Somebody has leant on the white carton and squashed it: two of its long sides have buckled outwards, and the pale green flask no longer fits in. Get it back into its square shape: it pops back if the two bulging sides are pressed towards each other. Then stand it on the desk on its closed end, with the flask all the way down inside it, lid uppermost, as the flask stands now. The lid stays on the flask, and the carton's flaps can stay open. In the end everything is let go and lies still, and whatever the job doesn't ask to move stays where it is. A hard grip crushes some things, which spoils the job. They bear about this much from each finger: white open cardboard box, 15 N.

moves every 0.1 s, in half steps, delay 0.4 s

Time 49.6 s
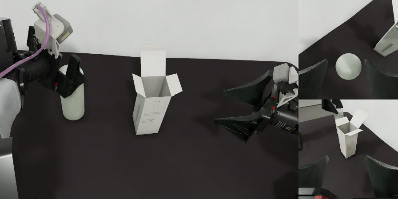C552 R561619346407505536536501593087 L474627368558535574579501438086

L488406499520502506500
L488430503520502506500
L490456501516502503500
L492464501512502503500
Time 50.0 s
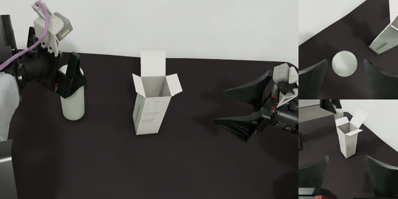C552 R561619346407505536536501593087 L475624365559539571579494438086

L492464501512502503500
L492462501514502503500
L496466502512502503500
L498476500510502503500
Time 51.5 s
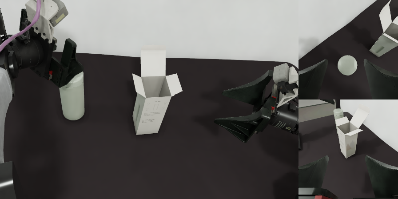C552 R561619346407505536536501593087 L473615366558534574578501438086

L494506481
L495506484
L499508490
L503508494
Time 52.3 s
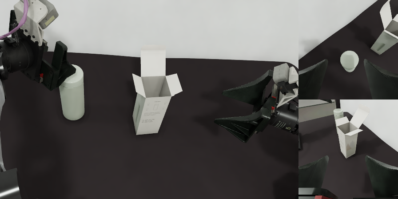C552 R561619346407505536536501593087 L470614363558533575579502438086

L502506496
L502506498
L500506498
L500506498
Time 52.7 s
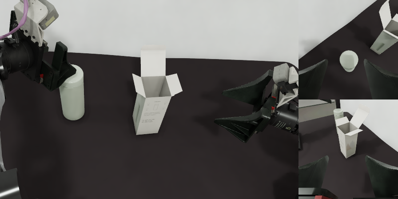C552 R561619346407505536536501593087 L470614362558534574578502438086

L500506498
L500506498
L500504498
L500506498
L500504500
L500504500
L500504500
L500504500
L507522509
L515538517
L518544520
L519542518492498497500
L514540519490496497500
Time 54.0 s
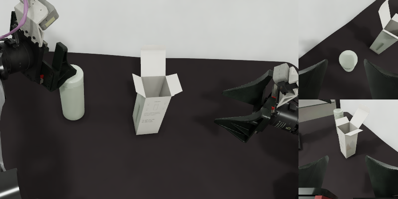C552 R561619346407505536536501593087 L470615362558534574578502438086

L510536519492496497500
L509534517492496497500
L509532515492498497500
L509528515494498499500
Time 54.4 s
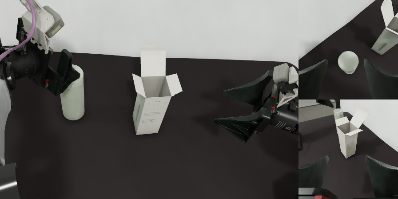C552 R561619346407505536536501593087 L472620364559533574578503437086

L511528515494498499500
L511528515494498499500
L509526513494498497500
L505520510494498497500
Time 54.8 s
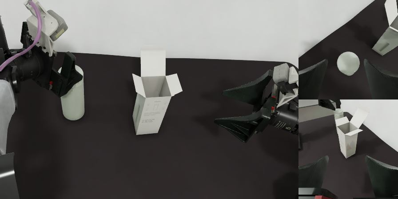C552 R561619346407505536536501593087 L473623366558533574578503437086

L505516508494498499500
L505512508
L505512508
L503512508
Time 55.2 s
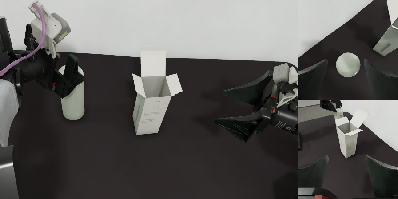C552 R561619346407505536536501593087 L474625367559533574578503437086

L501508506
L499502506
L502498504
hold
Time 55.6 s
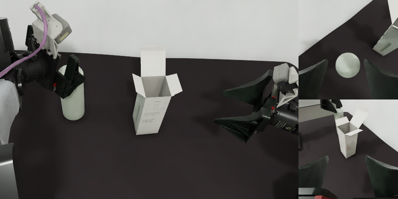C552 R561619346407505536536501593087 L474626367559534573578501437086

hold
hold
hold
hold
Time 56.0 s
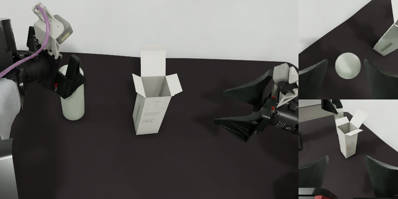C552 R561619346407505536536501593087 L474627368558535574578501438086

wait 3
L496474496
L493450491
L491426489
L489406491510500501500
L489422491514500503500
L490444495514500503500
L495470493508502503500
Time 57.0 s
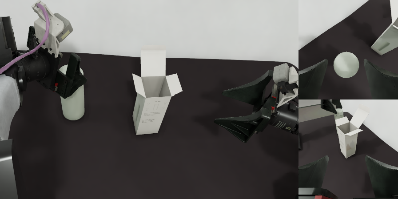C552 R561619346407505536536501593087 L475625366558538572578496438086

L495478493506502503500
L494476495508502503500
L494476495508502503500
L494478495506502501500
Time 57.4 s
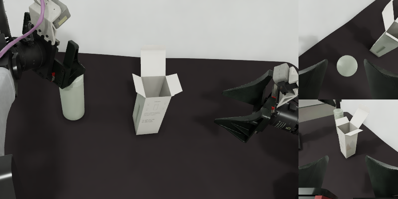C552 R561619346407505536536501593087 L474618366558536573579498438086

L498484496
L500490498
hold
hold
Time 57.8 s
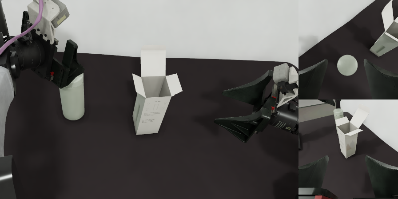C552 R561619346407505536536501593087 L473616366558536573578499438086

hold
hold
L493500493
L489500489
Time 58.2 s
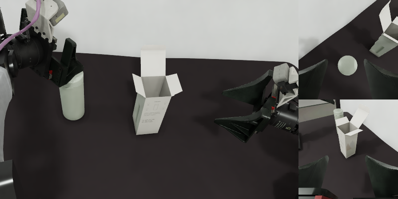C552 R561619346407505536536501593087 L473615366559534573578500437086

L487500487
L491500487
L491500487
L491502487
L495502490
L499502494
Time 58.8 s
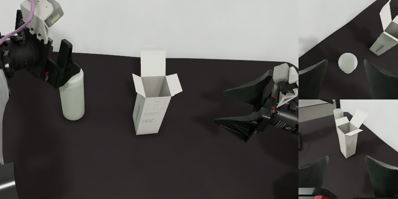C552 R561619346407505536536501593087 L471615364558535574579500438086

hold
L502504498
L500504498
L500504498
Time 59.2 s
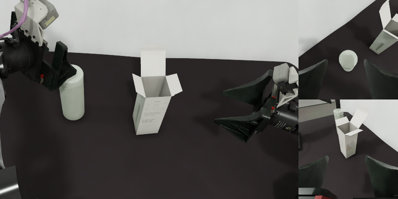C552 R561619346407505536536501593087 L470614362558534574578500438086

L500504498
L502504500
hold
L500504500
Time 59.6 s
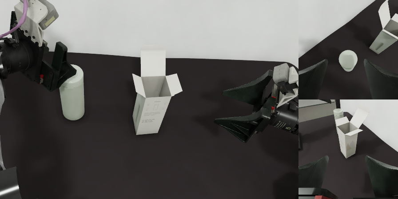C552 R561619346407505536536501593087 L470614362559534573578500437086

L500504500
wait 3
L509522509
L515538517
L519552518
L517558512488496497500
L513556513488496497500
L511552513488496497500
L511550511488496497500
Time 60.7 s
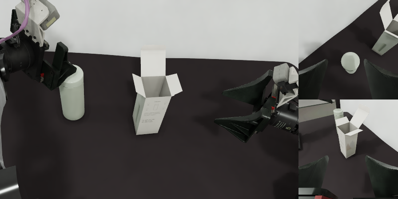C552 R561619346407505536536501593087 L471615364559531575577506437086

L511548509488496497500
L509546509488496497500
L509546509488496497500
L509546507488496497500
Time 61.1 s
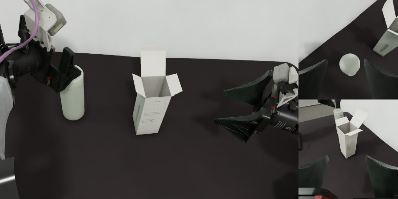C552 R561619346407505536536501593087 L472619366559532575577505437086

L510542505490496497500
L508536503490498497500
L506532501490498497500
L504530500490498497500
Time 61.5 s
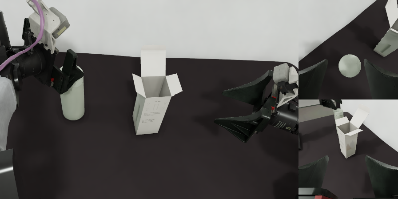C552 R561619346407505536536501593087 L473622368558532575578505437086

L506528501490498497500
L506528501490498497500
L504524500492498497500
L502514500
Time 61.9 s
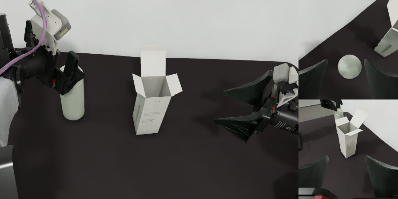C552 R561619346407505536536501593087 L473623368558532575578504437086

L500506500
hold
hold
L496478496
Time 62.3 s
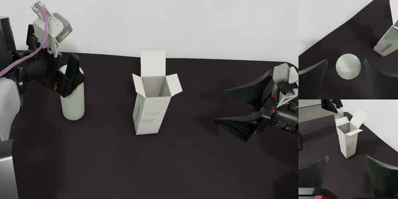C552 R561619346407505536536501593087 L474626368558534574578501438086

L495454490
L491428489
L486392497514500505500
L488400501520502506500
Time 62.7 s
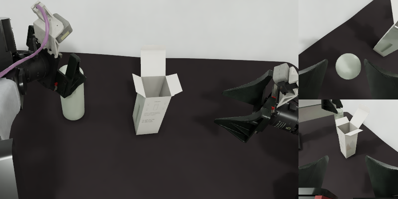C552 R561619346407505536536501593087 L474627368558535574579500438086

L488424503520502506500
L492452501514502505500
L492460499512502503500
L492458501514502503500
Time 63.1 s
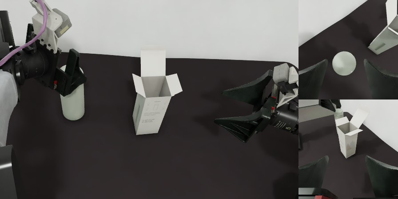C552 R561619346407505536536501593087 L474621365558538572579495439086

L492458501514502503500
L496464502512502503500
L498474500508502503500
L500488498
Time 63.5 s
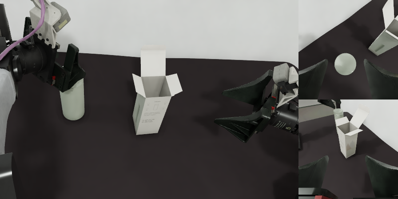C552 R561619346407505536536501593087 L474620365558538572579496438086

hold
hold
hold
L495502493
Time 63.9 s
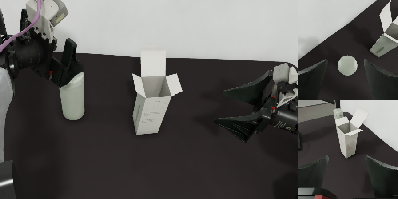C552 R561619346407505536536501593087 L473615366559534573578500438086

L489500489
L487500487
L491500487
L491500487
L491500485
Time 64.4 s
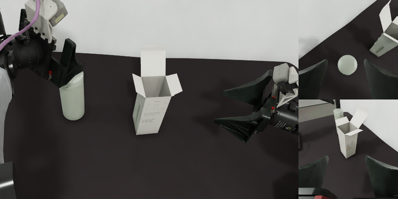C552 R561619346407505536536501593087 L472615365558535574579500438086

L495502490
L498500496
hold
hold
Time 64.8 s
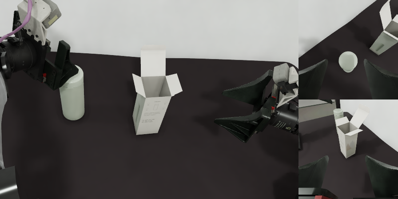C552 R561619346407505536536501593087 L470615363558535574579500438086

hold
hold
hold
hold
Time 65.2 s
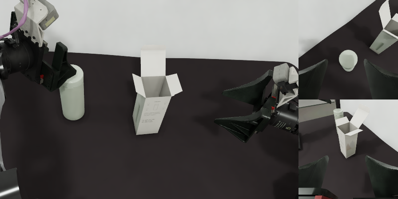C552 R561619346407505536536501593087 L470614362558534574578501438086

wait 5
L509528507496500500500
L519548512492500499500
L517554510490498497500
L519572508484498495500
L515574509484496497500
L517572510486498497500
L515568507486496497500
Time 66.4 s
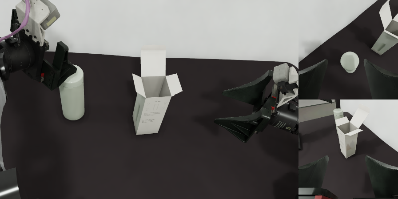C552 R561619346407505536536501593087 L471615363559533574578504437086

L514560505488496497500
L514556501486496497500
L512554501486498497500
L512554501488498497500
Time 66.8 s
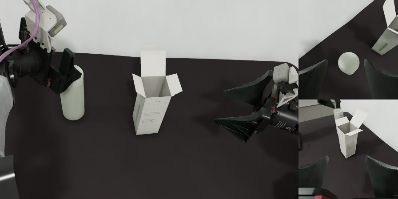C552 R561619346407505536536501593087 L472621366559534574578503437086

L512554501488498497500
L514552499488498497500
L512546499488498497500
L510542497488496497500
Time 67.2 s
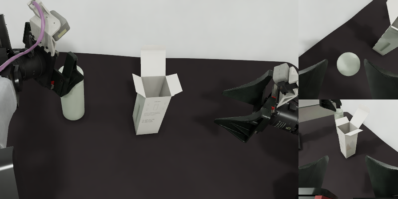C552 R561619346407505536536501593087 L473624367558534574578503437086

L508538495490498497500
L508536495490498497500
L508534495490498497500
L508534495490498497500
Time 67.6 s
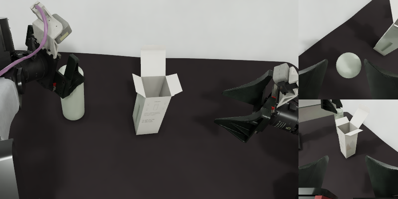C552 R561619346407505536536501593087 L474626368558534574578502437086

L507530495490498497500
L504518498494498499500
L502506500
hold
